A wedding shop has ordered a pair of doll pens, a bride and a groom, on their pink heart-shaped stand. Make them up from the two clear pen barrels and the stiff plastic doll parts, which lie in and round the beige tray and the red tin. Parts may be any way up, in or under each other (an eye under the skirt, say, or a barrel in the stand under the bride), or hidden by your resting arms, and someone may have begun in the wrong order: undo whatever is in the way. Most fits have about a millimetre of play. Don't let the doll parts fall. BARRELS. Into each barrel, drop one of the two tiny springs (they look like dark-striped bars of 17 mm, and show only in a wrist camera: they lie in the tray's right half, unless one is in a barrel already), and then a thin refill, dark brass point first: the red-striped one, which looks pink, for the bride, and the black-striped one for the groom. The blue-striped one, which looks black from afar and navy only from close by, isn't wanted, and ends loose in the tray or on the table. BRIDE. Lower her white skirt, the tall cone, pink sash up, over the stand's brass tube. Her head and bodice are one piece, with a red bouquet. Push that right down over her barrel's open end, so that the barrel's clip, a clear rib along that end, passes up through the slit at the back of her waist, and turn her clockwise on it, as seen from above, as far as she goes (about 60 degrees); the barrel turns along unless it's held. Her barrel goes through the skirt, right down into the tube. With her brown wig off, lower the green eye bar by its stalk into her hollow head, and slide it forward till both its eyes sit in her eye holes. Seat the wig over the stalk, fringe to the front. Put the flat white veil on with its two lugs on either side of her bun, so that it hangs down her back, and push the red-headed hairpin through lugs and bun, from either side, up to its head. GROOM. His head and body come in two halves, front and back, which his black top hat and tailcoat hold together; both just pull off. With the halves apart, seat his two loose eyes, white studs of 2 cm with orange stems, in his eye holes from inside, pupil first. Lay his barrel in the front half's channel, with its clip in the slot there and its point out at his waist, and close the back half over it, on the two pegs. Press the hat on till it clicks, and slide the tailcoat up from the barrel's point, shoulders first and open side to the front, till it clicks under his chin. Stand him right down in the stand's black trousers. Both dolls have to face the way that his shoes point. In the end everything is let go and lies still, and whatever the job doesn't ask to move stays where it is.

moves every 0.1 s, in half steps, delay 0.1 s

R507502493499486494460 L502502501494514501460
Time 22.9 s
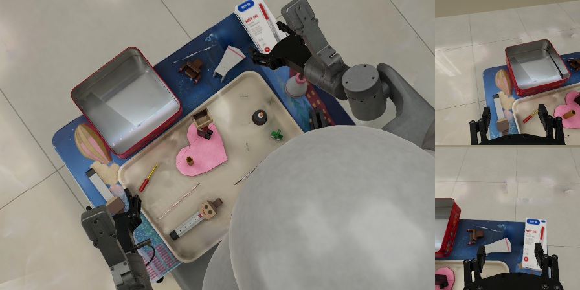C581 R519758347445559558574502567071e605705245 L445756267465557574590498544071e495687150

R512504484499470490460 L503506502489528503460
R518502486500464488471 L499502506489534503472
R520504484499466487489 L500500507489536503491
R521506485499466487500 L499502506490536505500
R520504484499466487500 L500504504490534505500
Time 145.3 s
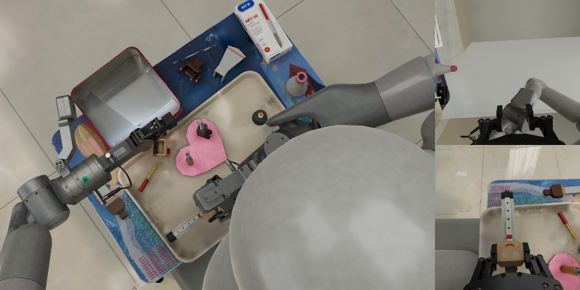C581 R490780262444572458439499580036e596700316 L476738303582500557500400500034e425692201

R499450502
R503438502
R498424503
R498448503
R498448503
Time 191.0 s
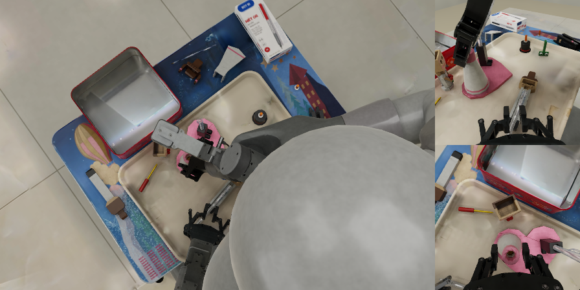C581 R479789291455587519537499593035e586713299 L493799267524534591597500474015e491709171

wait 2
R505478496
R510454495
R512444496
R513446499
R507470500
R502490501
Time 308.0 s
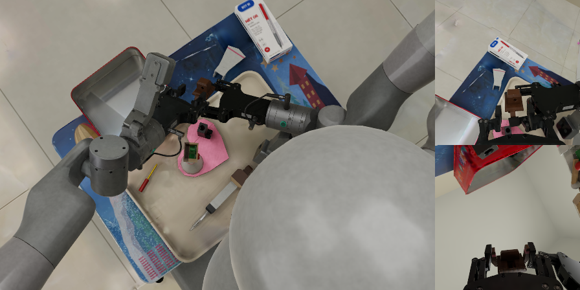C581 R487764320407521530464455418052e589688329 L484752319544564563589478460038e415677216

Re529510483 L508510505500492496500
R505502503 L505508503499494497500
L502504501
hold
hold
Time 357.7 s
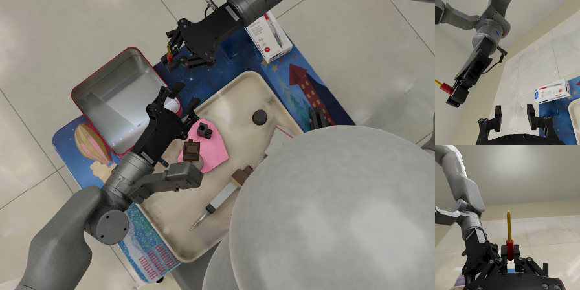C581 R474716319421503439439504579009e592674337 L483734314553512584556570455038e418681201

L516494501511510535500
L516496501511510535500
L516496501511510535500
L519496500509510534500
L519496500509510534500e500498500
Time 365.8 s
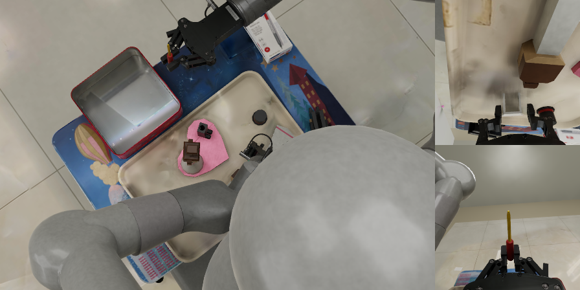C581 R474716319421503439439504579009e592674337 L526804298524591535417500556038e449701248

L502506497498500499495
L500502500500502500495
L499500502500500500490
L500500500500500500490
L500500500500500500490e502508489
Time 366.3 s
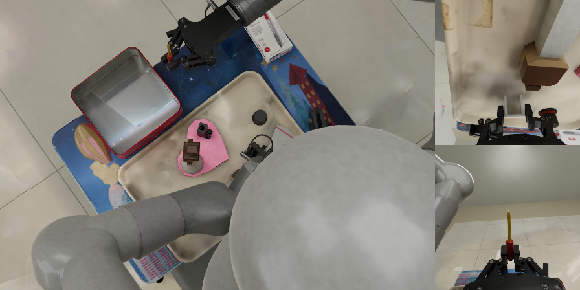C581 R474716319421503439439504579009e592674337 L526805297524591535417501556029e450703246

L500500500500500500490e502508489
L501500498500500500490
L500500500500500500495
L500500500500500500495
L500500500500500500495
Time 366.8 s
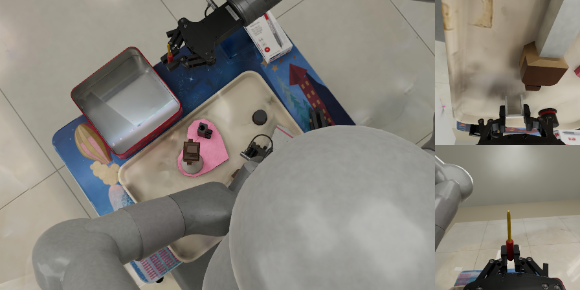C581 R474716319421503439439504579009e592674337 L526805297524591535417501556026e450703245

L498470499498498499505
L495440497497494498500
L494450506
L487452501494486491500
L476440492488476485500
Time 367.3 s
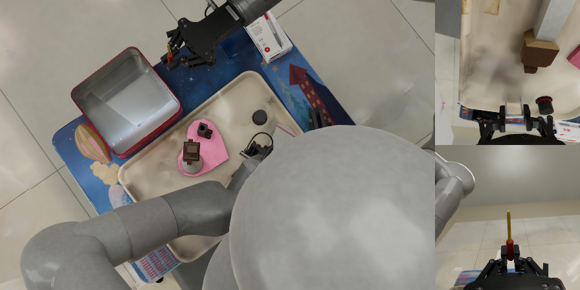C581 R474716319421503439439504579009e593673337 L526797296525591533415505553026e445701244

L478454501493482489500
R520500510515500498500 L479454499492482490500
R541502521529502495500 L476440492487476487500
R532498520521502497500 L481454500492482490500
R533498518521502497500 L479454499492482490500e479498466
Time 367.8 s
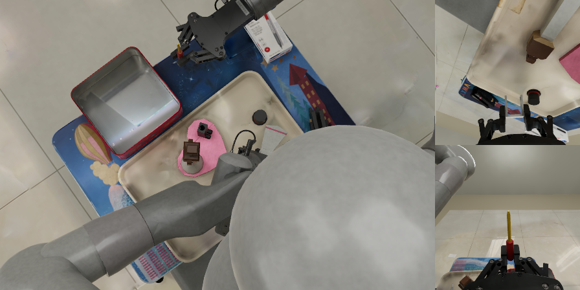C581 R479716322420512441440495580009e598669336 L521784294530591528408520535026e437699237

R543502522531502496500 L476440492488474485500e474496458
R532498520523502498500 L480456497492480490500
R531496515521500497500 L480456497492482490500
R542500517529500495500 L478440491485476486500
R532498517521502497500 L478456498492482490500
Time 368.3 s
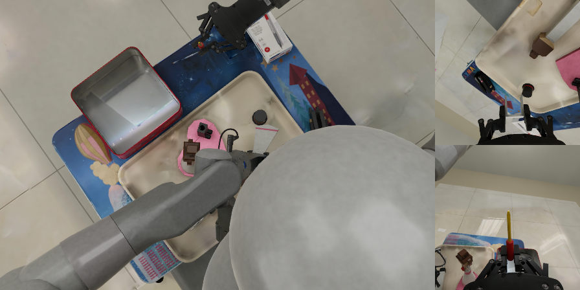C581 R488717326421528446440479577009e606662334 L516771291536590524407533514026e432697229

R529498499523502498500 L478454501494482491500
R537502490532500494500 L476442492484476488500
R529498492521500497500 L478454501490482494500
R510510488519498496500 L476454501492482495500
R503530480529494492500 L475442491483476489500
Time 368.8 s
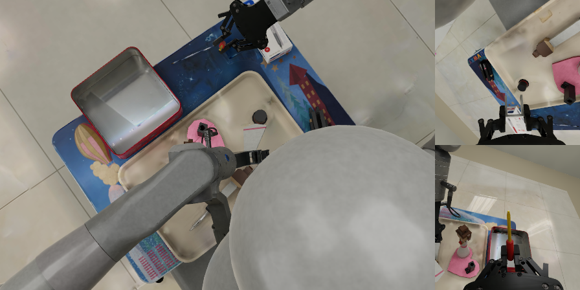C581 R496718327422543455440465572009e615656330 L512759289541589520410543494026e427694224

R502520482520496494500 L478456498490482494500
R493526484520496494500 L477456500492484495500
R487544487530492490500 L475442491483476489500
R487530483518492495500 L477456500490482494500
R486530484519494496500e490518505 L478456498490484494500
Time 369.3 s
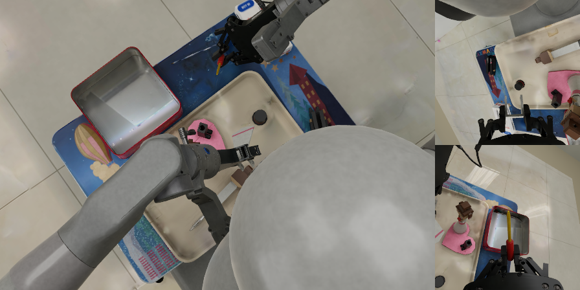C581 R495727324428558463433455559009e615656330 L507746287546588516417548471026e422688220

R485546486530494490500e484522507 L475442491483476489500
R485530479518494495500 L475456498492482495500e474458496
R485532479518492495500 L469462497489484495500e472450492
R483550485530492490500 L461454490480476490500
R479554473532490490500 L441464496478472491500
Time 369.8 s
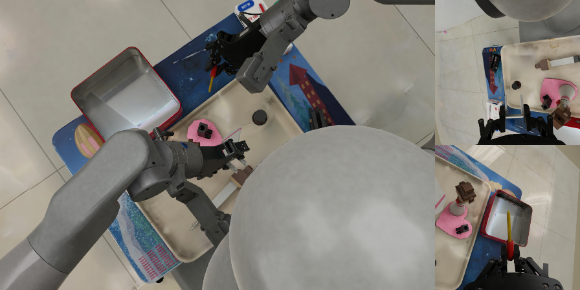C581 R492737323434571475427448545009e611660332 L502735285551585512429550450026e417680217

R479554473532490490500 L432478495478472491500
R481554474531490489500 L423492499476472492500e482454465
R482552472531490489500 L421498498476474492500e484454469
R489534476519494493500 L445502501486484496500
R487536475519492493500 L449504499485482498500
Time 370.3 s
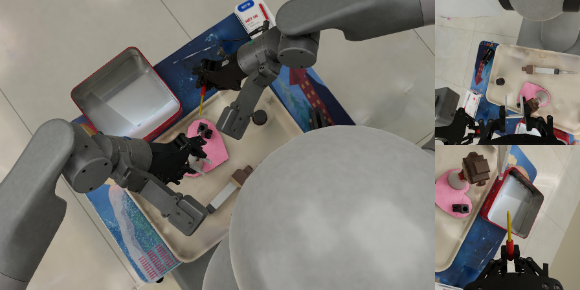C581 R488750319443582494420446524009e599667336 L486730283557582508448543426026e413671209

R485550483530492490500 L438506494476476492500
R480558471531490489500e433548505 L440520502472472492500
R482558472532490487500e428548502 L456532510474474493500e496484514
R489536476516494493500 L485548517472476492500e498494534
R496512483 L498560525471474494500
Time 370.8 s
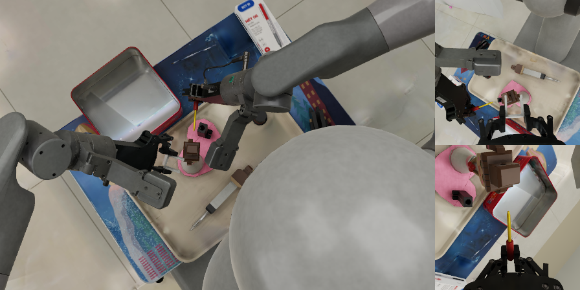C581 R484762316450586512414449505009e586675338 L475735284562578503469528409026e412669208

L513560525474478493500
L516554520478482493500
L514544516483486494500
L507526507490492496500e501496524
L507522507492492497500e500490523
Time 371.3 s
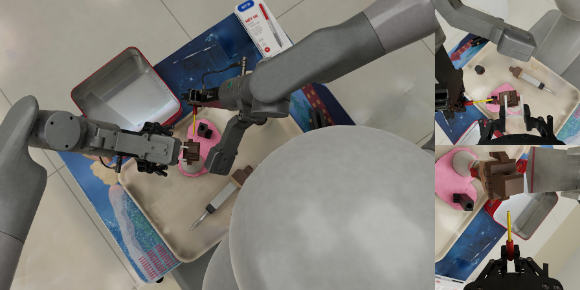C581 R484763315450586512414449504009e585676338 L477748289566575499487510401026e414674218

L503522511491492499500
L504522509489494498500
L506518506492494497500
L504516500494496499500
L504514500494496499500e500494514
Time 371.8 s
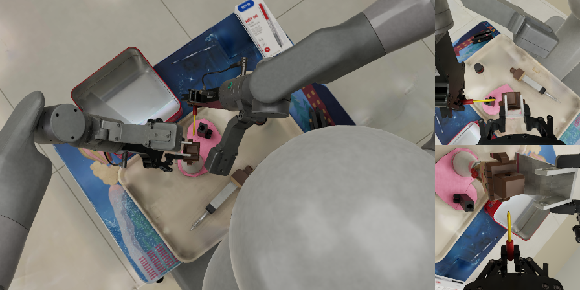C581 R484763315450586512414449504009e585676338 L478752292568574498493504400026e415674223

L505512503494496499500e500490519
L500512504
L501512506497496498500
L502508504
L502504501
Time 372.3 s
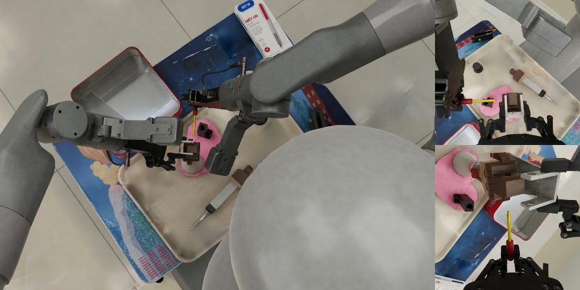C581 R484763315450586512414449504009e585676338 L479755292569573497496500400026e415674225

Le499492506
Le499492506
hold
hold
hold
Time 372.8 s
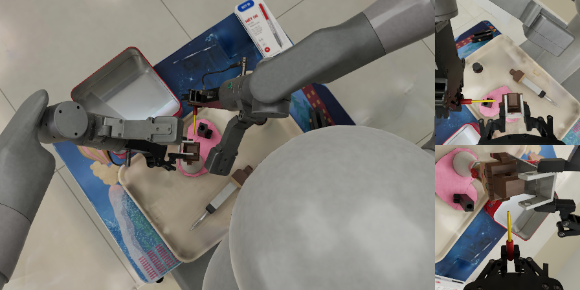C581 R484763315450586512414449504009e585676338 L479755292569572497497499400026e415673226

R500500496 L502506501499502502500
R501500491 L502512501
R500500486498500499500 L501512498
R500498486496498500500 L499512497
R499498490 L499514497
L499514497e501494513
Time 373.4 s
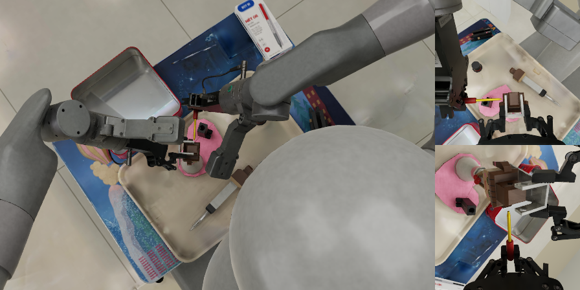C581 R484763313450586511414450504009e585676338 L479758293568573496496499400026e416674227

L501514498e500492514
L498510499
L500510500
L500512500
L504510498
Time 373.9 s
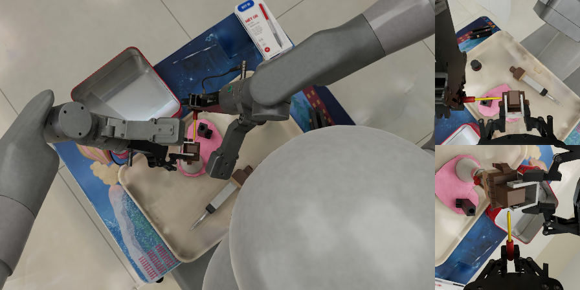C581 R484763313450586510414450504009e585676338 L479760293568573496496499400026e416673229

L507506497
L507504497
L505502496
L504502498
hold
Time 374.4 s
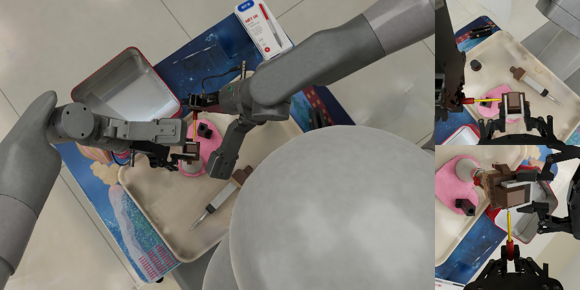C581 R484763313450586510414450504009e585676338 L480761293568573497496499400026e417674229

hold
hold
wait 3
R501500498
R499500497
R500500496
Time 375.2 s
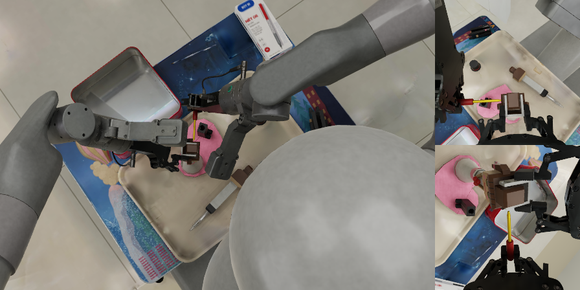C581 R484763312450586510414450504009e585676338 L480762292568573496496499400026e417674230

R500500493
R499500490
R499502490
R499502490
R499500490
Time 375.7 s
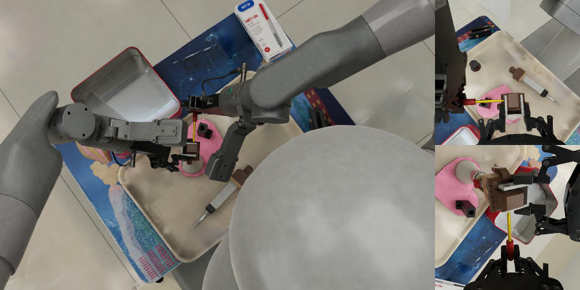C581 R484763311450586511414450505009e584676338 L480762292568573496496499400026e417674230

R499500490
R499502490
R500502493
R500500496
hold
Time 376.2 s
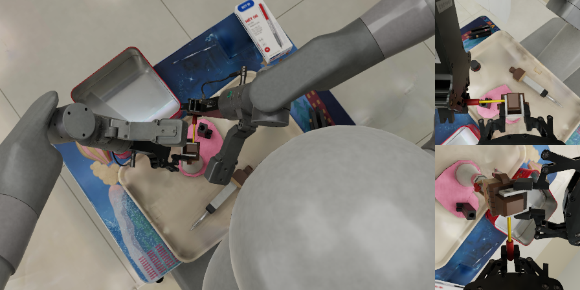C581 R484763310450586510414450505009e584677338 L480762292568573496496499400026e417674230

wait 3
R500500493
R499500487
R499500483
R499500483
R501500484
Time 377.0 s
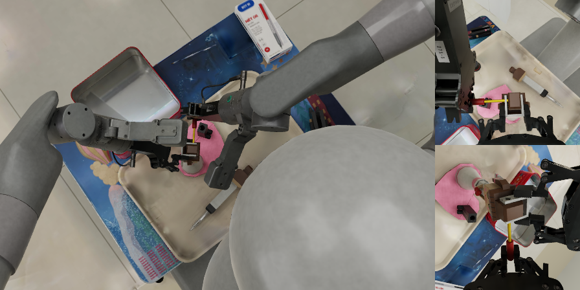C581 R483762308450586511414450504009e583678337 L480762292568573496496499400026e417674230

R500500486
R498502485
R499502483
R501500484
R501500484
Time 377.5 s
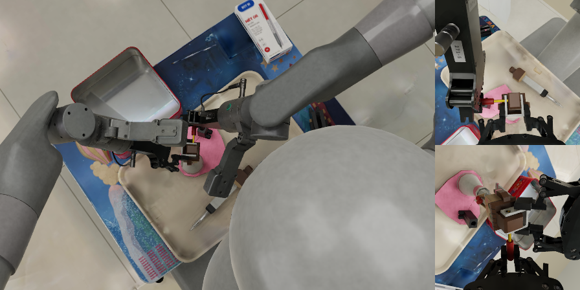C581 R483763304450586511414450504009e581679337 L480762292568573496496499400026e417674230

R498500485
R499500483
R500500486
R500500486
R499500490
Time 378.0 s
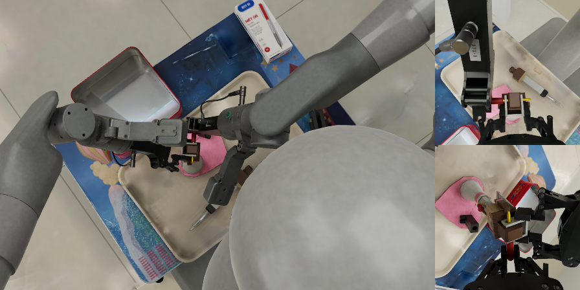C581 R483762301450586511414450504009e580680337 L480762292568573496496499400026e417674230

R499500494
R500500496
R500500496
R500500496
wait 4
L500498500500502500514
L500498500500502500508
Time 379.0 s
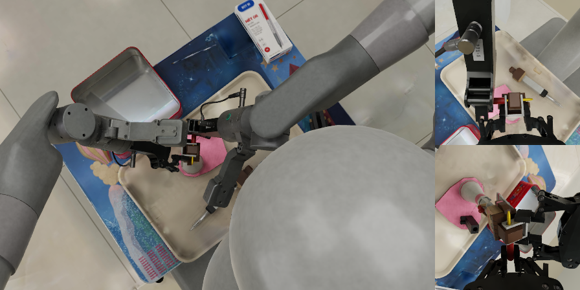C581 R483763301450586511414450504009e579680337 L480762292568573496496499400027e417674230

hold
R498500503
R498500503
R500500504
L493480500
L486460500
L483450501
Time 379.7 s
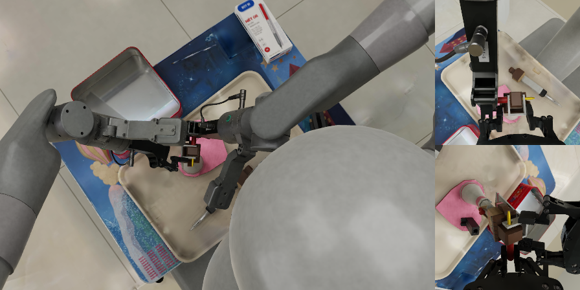C581 R483763300450586510414450504009e579680337 L479759292568573495495499400034e416673229

L483448501
L483448501
L483450501
L489470498
L497490498e496486500
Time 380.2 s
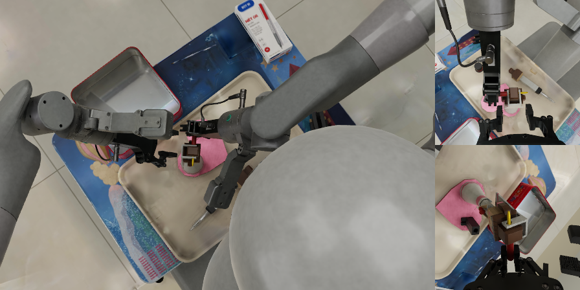C581 R483763300450586510414450504009e579680337 L475747293568573496495499400034e413667226

Le498490503
hold
hold
hold
hold
hold
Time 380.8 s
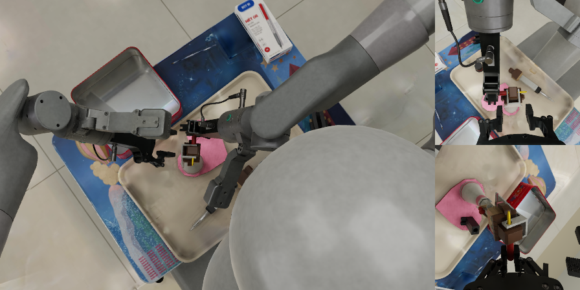C581 R483763300450586510414450504009e579681337 L475746293568573496495499400034e413665226

R501500498501514498500
R505500496501526498500
R504500482498528499500
R506500483499528497500
R503498483499528497500
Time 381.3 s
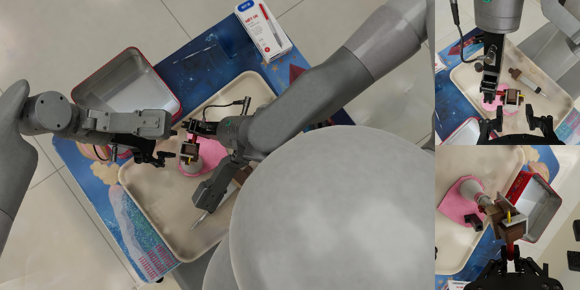C581 R485763301455587521415451520009e576684335 L475746293568573496495499400034e413665226

R503498483499526497500e477538476
R500500488498514499500e491528480
R501504487
R499502494
R500500496
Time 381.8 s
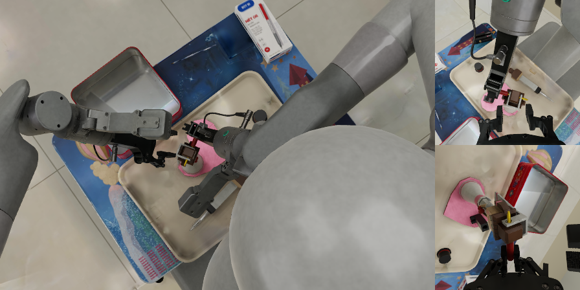C581 R485762299459587527418452532009e572689332 L475746293568573496495499400034e413665226

R500500496
R499500497
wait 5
R500500500500500500514
R500500500500500500509e506508494
R500500500500500500505e506508494
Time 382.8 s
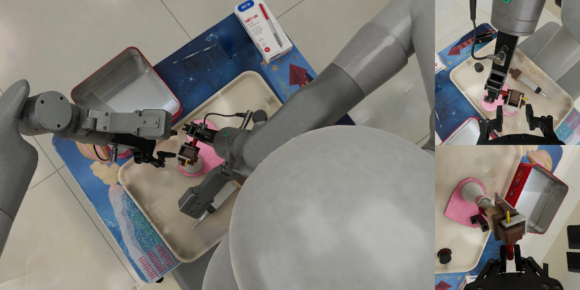C581 R485762299459587527418452532014e572690331 L475746293568573496495499400034e413665226

hold
hold
hold
R505500515
R508500524
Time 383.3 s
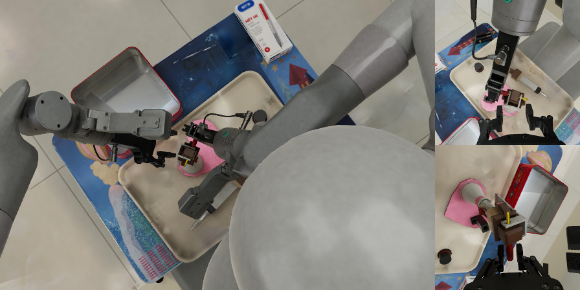C581 R485762299459587526418452532017e573690331 L475746293568573496495499400034e413665226

R510500525
R507500511e525510490
R506500509e526516485
R507502507
R508500514
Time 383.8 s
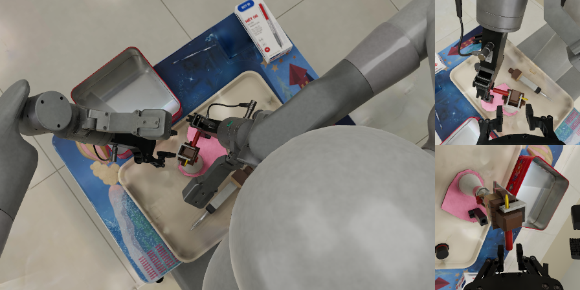C581 R487762304459587527418452532017e579691330 L475746293568573496495499400034e413665226

R506500513
R506500513e524510489
R505500510e524514484
R505502503
hold
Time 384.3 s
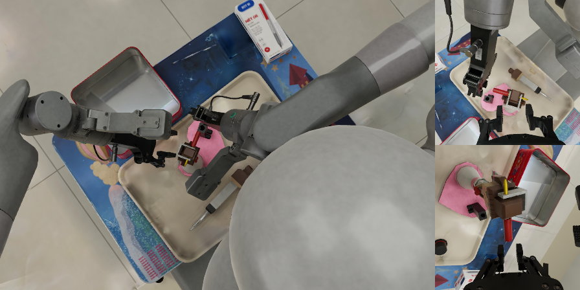C581 R488762307459587527418452532017e584692328 L475746293568573496495499400034e413665226

hold
hold
R499500494500500500495
R497500489500500500495
R495500485500500500492
R495500485500500500493e500518486
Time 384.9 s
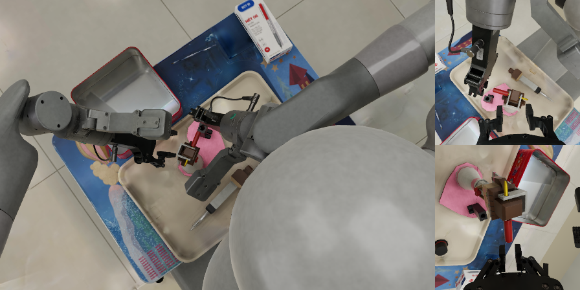C581 R488762306459587527419452533012e583693328 L475746293568573496495499400034e413665226

R494500487500500500495e502520482
R496504483498500499495
R496502491
R499500494
R498500496
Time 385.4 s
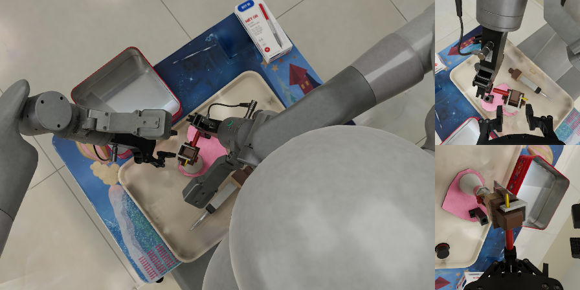C581 R487762303460587527418452533000e582695325 L475746293568573496495499400034e413665226

R496500495e506512487
R498500496e507514485
R501504491
R497502493
R496500495
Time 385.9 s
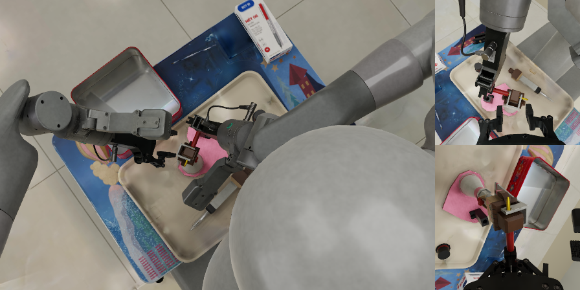C581 R487762302460587527418452532000e583697324 L475746293568573496495499400034e413665226

R498500496
R499502494
R499502497e504508490
Re505508492
hold
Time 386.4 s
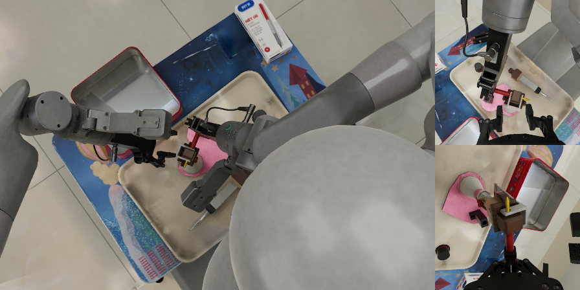C581 R486762302459587527418452532000e583698323 L475746293568573496495499400034e413665226

hold
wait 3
R503500507
R507498516
R508500514
R506500513
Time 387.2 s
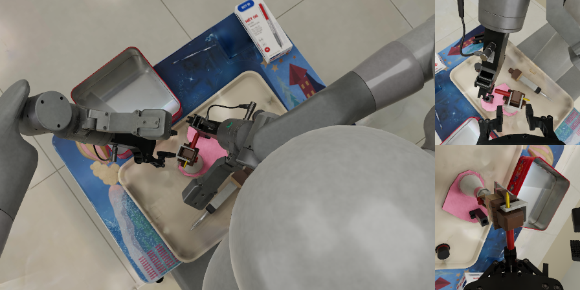C581 R487762303460587527418452532000e584698323 L475746293568573496495499400034e413665226

R506500513
R507498516
R507498516e520500494
R507500516e521500492
R509502515
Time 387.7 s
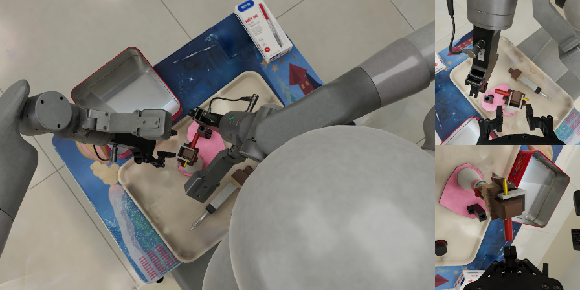C581 R488762306459587527418452532000e587697323 L475746293568573496495499400034e413665226

R506500509
R502500504
hold
hold
R525512506500494496539 L518478495497492505514
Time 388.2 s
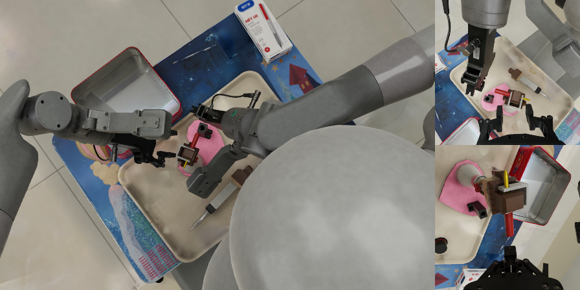C581 R489762308460587527418452532000e589697322 L475746293568573496495499400034e413665226

R549526509504490490539 L537454490494486510514
R561532512504490486530 L542442489495486511510
R539522506501492491511 L528460494497492508500
R540520508503492492500 L537478490497492508500
R551526509503488488500 L556486486495486511500
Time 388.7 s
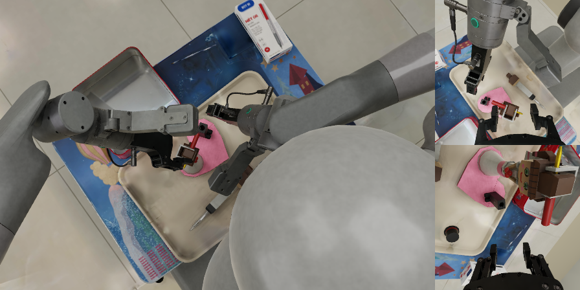C581 R498768310464590526413458525038e595693323 L483737290563578499506494400048e411660224

R560532509502488485500 L569484480495486511500
R540520508503492492500 L546488486497492508500
R542522508503492492500 L541510488497490508500
R556530509503488488500 L550528489497480512500
R564536511503488483500 L563534478494482510500
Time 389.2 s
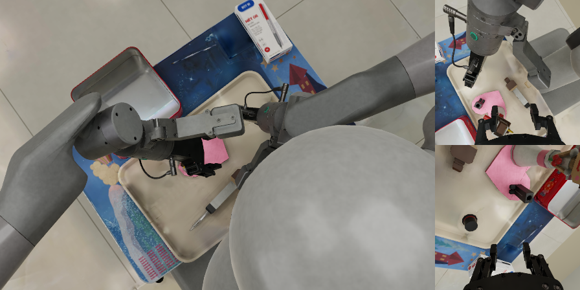C581 R510774311470592524407466515038e601689324 L495738287554584504521492402048e412661226

R563534513504488486500 L546548484495484508500
R561532512504488486500 L527562491497484508500
R563532513504488486500 L518570490497482508500
R540522508502492489500 L514548490497488505500
R542522508502492489500 L511550490495488504500
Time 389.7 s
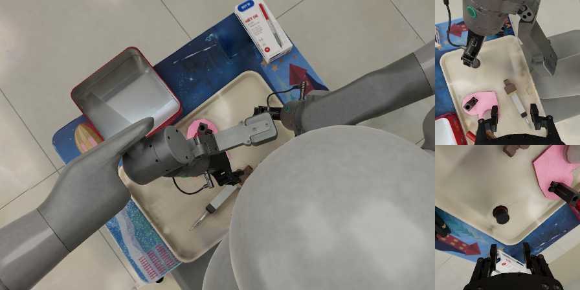C581 R524782314478595524403477504038e607684324 L504751285545589510536492407048e416673229

R550526510502490489500 L507564497497484508500
R561532515504490486500 L509574494496482510500
R542522508504492490500 L508550491497490505500
R542522505501492491500 L510550492495490504500
R551526509503488488500 L506566499497484508500
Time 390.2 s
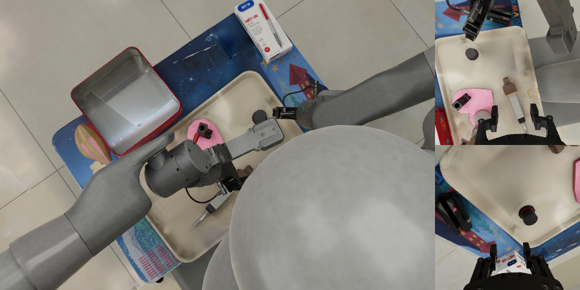C581 R535788316485596524401485496038e609682324 L505765284538592514548493412048e421683229

R563532513504488486500 L509574494497482508500
R542522508501492491500 L507550493497488505500
R542522508502492489500 L509550494497488505500
R550526510505490489500 L507564500497484508500
R559530511504490486500 L510570492496482507500e536540499
